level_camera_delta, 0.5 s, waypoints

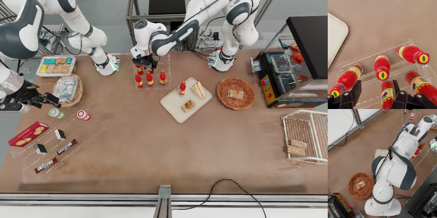R -136 835 654, -2 100 -1, -95 -1 31, 56. Camera 1067, -3 93 37, 100 3 0

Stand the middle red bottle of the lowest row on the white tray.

R488545499502499498501
